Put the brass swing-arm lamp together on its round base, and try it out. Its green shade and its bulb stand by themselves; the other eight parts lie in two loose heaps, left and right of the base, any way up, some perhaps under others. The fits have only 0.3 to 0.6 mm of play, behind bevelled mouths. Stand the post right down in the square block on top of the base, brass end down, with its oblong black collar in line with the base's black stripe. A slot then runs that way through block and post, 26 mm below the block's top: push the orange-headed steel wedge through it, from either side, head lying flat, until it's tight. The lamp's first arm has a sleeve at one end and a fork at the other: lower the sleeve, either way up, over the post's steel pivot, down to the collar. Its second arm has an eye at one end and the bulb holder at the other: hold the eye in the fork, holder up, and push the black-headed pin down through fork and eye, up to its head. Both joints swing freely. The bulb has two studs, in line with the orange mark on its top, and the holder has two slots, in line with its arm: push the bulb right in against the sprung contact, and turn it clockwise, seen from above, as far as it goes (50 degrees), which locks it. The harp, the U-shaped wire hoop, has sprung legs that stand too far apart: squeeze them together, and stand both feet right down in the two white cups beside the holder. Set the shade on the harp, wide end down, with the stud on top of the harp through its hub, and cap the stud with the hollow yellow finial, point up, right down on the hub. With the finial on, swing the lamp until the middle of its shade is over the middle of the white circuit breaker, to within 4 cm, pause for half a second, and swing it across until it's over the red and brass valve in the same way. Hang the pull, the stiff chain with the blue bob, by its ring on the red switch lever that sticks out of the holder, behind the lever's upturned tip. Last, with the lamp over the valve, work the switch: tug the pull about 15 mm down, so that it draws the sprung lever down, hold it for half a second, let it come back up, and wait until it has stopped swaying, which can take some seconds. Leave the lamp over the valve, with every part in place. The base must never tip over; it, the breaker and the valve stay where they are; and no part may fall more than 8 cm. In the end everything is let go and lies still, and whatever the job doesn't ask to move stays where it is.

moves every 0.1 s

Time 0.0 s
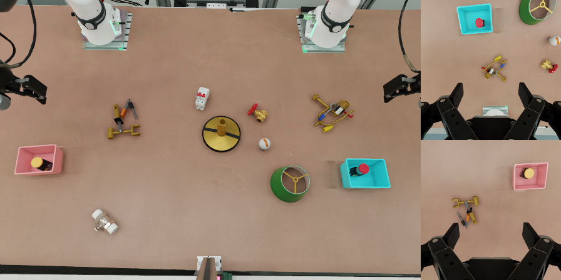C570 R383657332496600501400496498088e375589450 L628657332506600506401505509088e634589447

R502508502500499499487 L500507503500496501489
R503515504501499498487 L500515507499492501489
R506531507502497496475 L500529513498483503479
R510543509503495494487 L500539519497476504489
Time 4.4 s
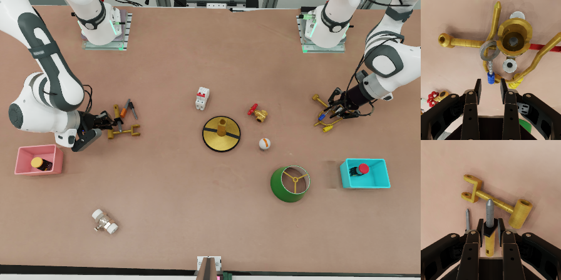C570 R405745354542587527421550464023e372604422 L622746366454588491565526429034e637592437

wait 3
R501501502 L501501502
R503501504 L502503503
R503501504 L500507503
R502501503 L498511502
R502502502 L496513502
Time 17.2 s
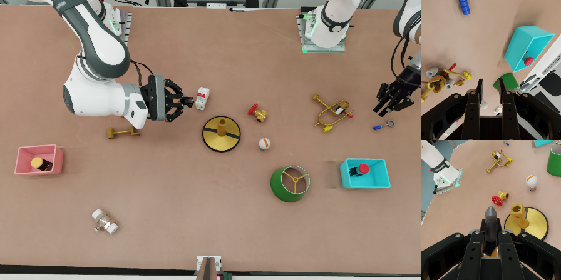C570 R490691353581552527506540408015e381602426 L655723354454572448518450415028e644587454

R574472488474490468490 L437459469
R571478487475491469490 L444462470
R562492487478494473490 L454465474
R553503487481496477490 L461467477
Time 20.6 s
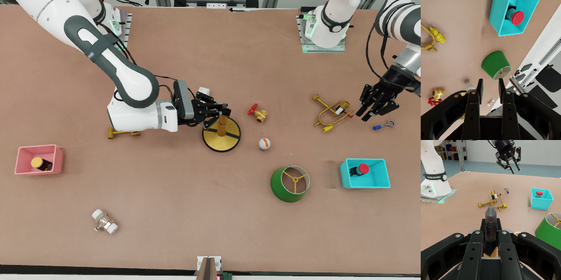C570 R517697348594526523524500403015e386618410 L630706343454571446520449416028e637586464

R499505502
R499503502
R499502502
R499502502
R499502502
R499502502
R499503503
R499504503
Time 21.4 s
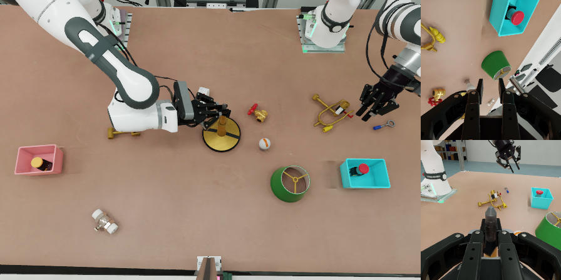C570 R517698348594526523524500403015e386618410 L630706343454571446520449416028e637586464

R499505502
R500505501
R500505500
R501505500500500501490
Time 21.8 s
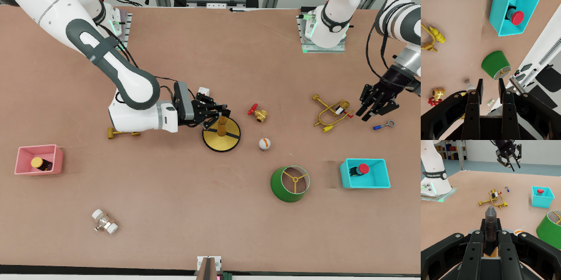C570 R517700349594526523524500403015e386619410 L630706343454571446520449416028e637586464

R501507500
R501509499499500502490
R501510499
R501513499
R501516499
R501518499
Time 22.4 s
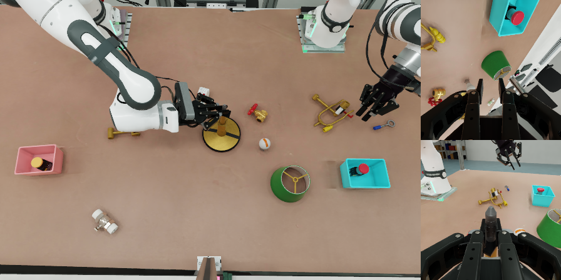C570 R517702349594527523523500403015e387619409 L630706343454571446520449416028e637586464

R501518499
R500514499
R500511498
R500509498
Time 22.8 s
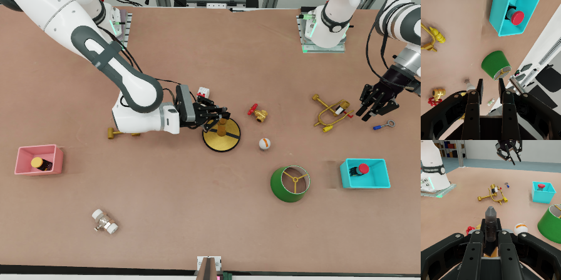C570 R517706349594527522523500403015e387621408 L630706343454571446520449416028e637586464

R501509498
R501509498
R501510498
R501511498
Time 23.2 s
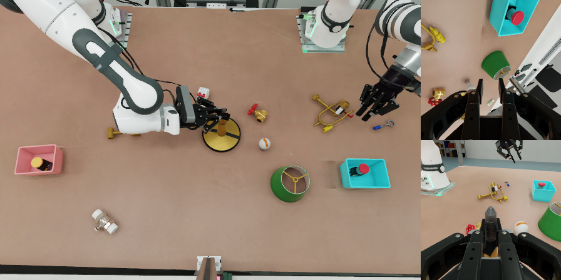C570 R517708350594528522523500403015e387622407 L630706343454571446520449416028e637586464

R502509498
R501510498
R500510498
R500510499
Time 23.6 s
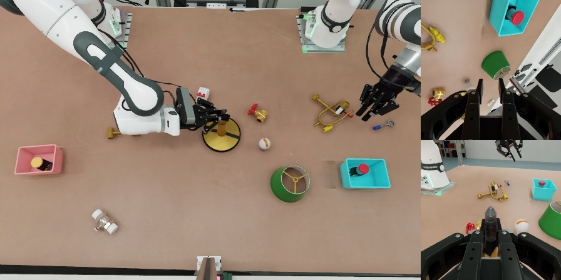C570 R516710349594527522523500403015e387623407 L630706343454571446520449416028e637586464

R499512499
R498514499500499502490
R497515500
R496517500
R495520500
R495522501
R495522501500496502490
R495522501500494502490
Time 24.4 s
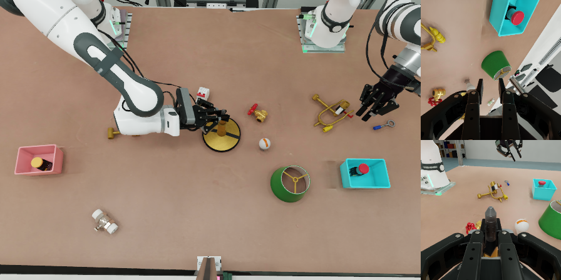C570 R516710349594527522523500403015e387624406 L630706343454571446520449416028e637586464

R495522501500499502490
R495522501499504503490
R495522501499502503490
R494522501499499504490
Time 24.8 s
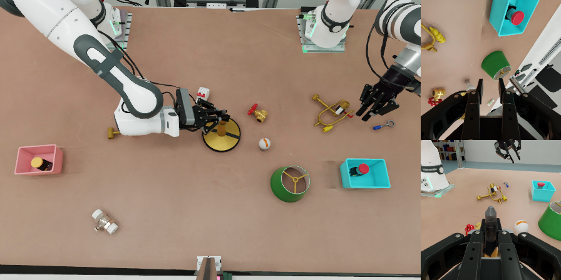C570 R517710349594525522522501402015e387624406 L630706343454571446520449416028e637586464

R500500500500500500490
hold
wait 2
R500500500500500500514
R500500500500500500513
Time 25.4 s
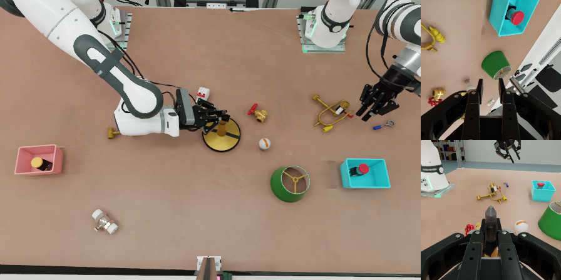C570 R517710349594525521522501402018e387624406 L630706343454571446520449416028e637586464

R500500500500500500513
R499501500500500500505
R498504500
R497505500
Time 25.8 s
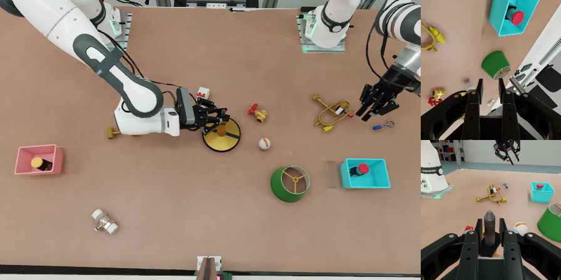C570 R517709349595525521522500402027e387624406 L630706343454571446520449416028e637586464

R498505501
R498504501
R499502501
hold
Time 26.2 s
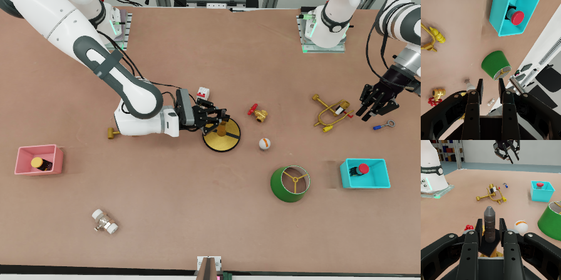C570 R517710349595525521521501402027e386625406 L630706343454571446520449416028e637586464

hold
R492498499
R485496498
R471493495502499502500
R458491495504499503500
R440492499514498510500
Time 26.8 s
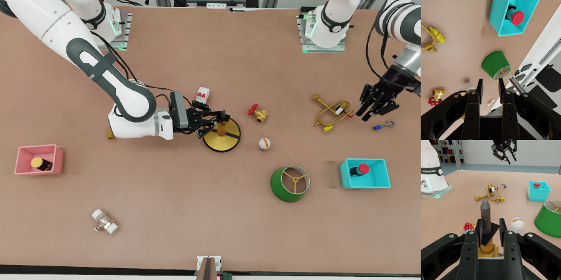C570 R511710346595524521521503402027e383624406 L630706343454571446520449416028e637586464

R425494500523499518500
R420496504529500524500
R422497507531501527500
R428500510531502528505
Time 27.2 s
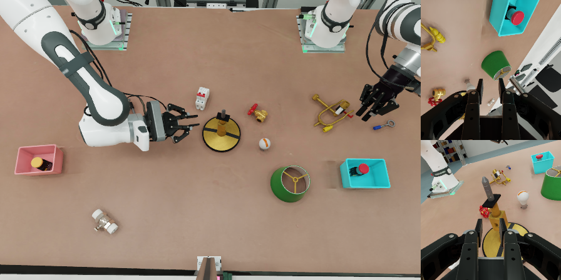C570 R486711344589536530516537408027e377618409 L630706343454571446520449416028e637586464

R432502512531503529505
R436505512531505530506
R437506512530506530500
R439507510529508531500
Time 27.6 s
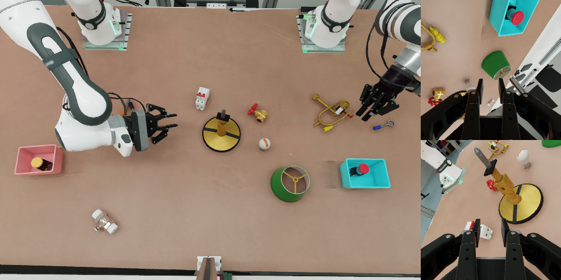C570 R470714346580547537500562422033e376614412 L630706343454571446520449416028e637586464

R441507509528508531500
R444506507527509532500
R447506506525510533500
R449507505524511534500
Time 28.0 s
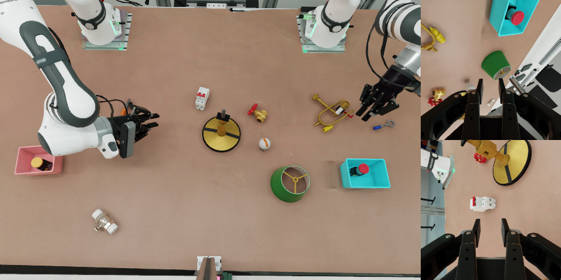C570 R453718348569557545473577443033e375613413 L630706343454571446520449416028e637586464

R451507506523512534500
R451507506521513535500
R451507506520513535500
R452508507519514536500
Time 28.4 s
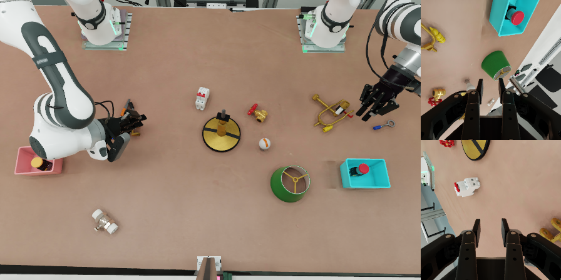C570 R439723350555566551442574466033e376614413 L630706343454571446520449416028e637586464

R453508507518515536500
R455510508516516537500
R455511509515516537500
R456513510513517538500
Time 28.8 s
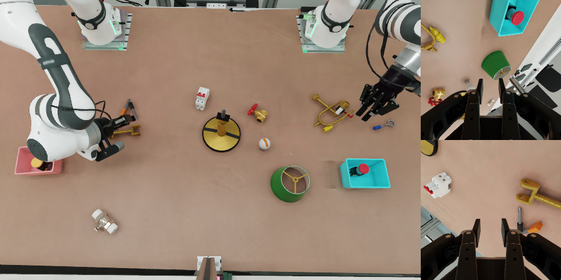C570 R426729353540573555417554489033e378614413 L630706343454571446520449416028e637586464

R456514511512517538500
R457519515510518538500
R458524519509518538500
R464528522507516533500
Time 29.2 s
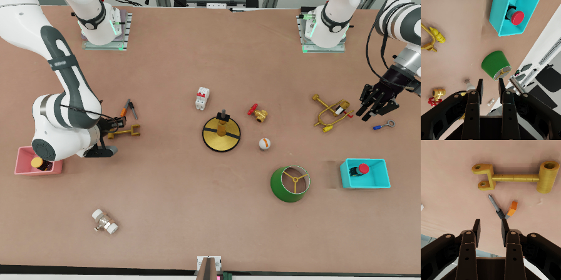C570 R415735357523578558403522509033e381614413 L630706343454571446520449416028e637586464

R470531522504513528500
R479528520502509521500
R485525518501506515500
R490519515500504510500
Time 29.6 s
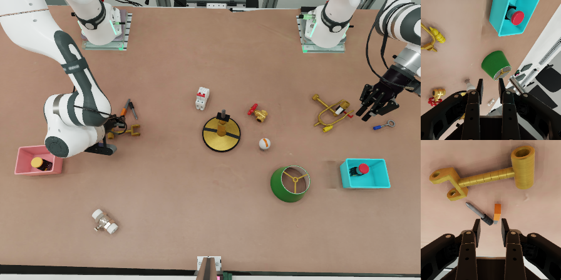C570 R410745363516579560402506518033e383615413 L630706343454571446520449416028e637586464

R493515512499502508500
R493511509499501507500
R494509508499501506500
R494505505499501506500
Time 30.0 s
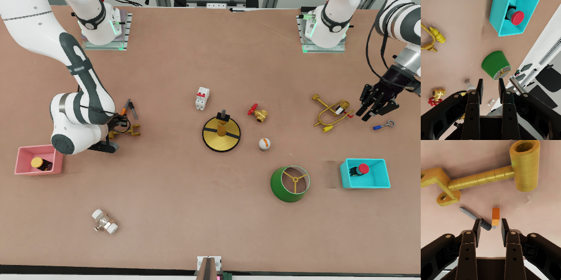C570 R410749367515579560402504519033e384615412 L630706343454571446519449416028e637586464

R494502502499501505500
R494500500499501505500
R494499498498501505500
R494499498498501505500
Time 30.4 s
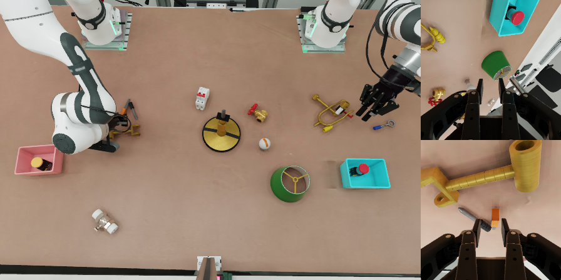C570 R410750367514579560402504519033e384615412 L630706343454571446519449416028e637586464

R494498499499501505500
R494498500499501505500
R496497500499500503500
R497497500
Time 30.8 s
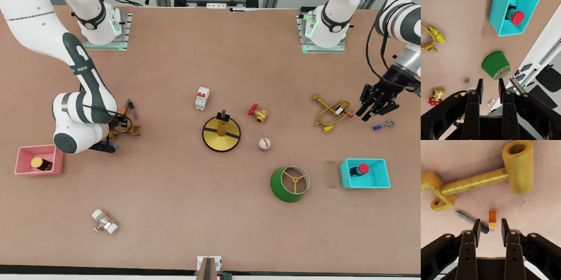C570 R409750367512580559402500519033e385615413 L630706343454571446519449416028e637586464

R498496500
R499496501
R499496501
R500497502
